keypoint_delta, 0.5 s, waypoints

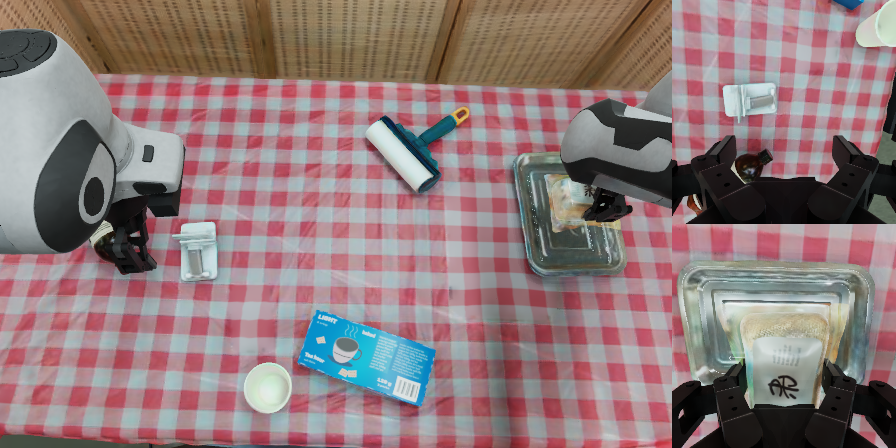R 428 747 343, 0 100 -1, 3 -1 -100, 61. L -249 629 228, 1 99 -10, 5 -10 -99, 85. Camera 862, 1 93 36, 100 -1 0

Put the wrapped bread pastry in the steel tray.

R516567509502499498500500507 L500500500500501504500500496
